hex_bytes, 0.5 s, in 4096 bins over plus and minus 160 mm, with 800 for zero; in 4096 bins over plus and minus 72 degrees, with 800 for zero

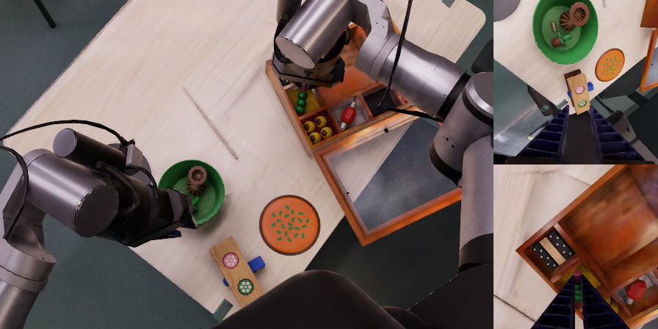R 107 1041 441, 2 99 15, 98 1 -19, 10. L -97 949 159, 42 91 3, 86 -40 32, 30. Camera 1105, 0 96 27, 100 0 0

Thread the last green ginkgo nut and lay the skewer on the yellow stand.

7FC7F786E8057F67F5C99800800800800800800B4D
